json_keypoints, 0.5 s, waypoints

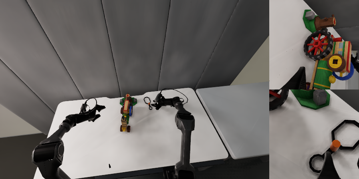R 564 -252 53, 45 67 -59, 83 -56 -1, 39. L 435 170 202, 55 -65 -53, 17 -54 83, 90. Camera -75 -47 1007, 65 -4 -76, -9 -100 -3
{"right": {"points": [509.8, -331.8, 124.2, 539.8, -235.3, 53.1, 588.3, -268.5, 52.8]}, "left": {"points": [369.4, 247.0, 265.4, 444.7, 139.9, 247.2, 425.6, 199.1, 155.9]}}

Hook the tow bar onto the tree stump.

{"right": {"points": [529.9, -299.4, 96.0, 559.8, -203.2, 24.6, 607.9, -235.9, 24.4]}, "left": {"points": [369.4, 246.9, 265.7, 444.7, 139.8, 247.6, 425.6, 199.1, 156.0]}}
